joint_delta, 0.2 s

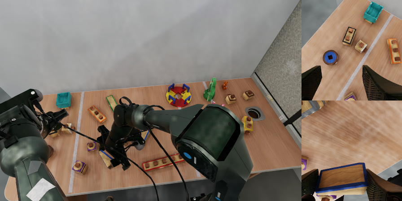R joints 43 106 -60 38 46 75, 186 161 52, -18 42 -89, -85 -53 -8, 63. L joints 35 67 -50 0 48 -1, 230 325 197, 42 31 -85, 59 -80 0, 58. Camera -31 33 657, 59 -6 -80, -10 -100 0

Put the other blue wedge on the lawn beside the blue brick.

R525432518389444436459 L500500500500500500502
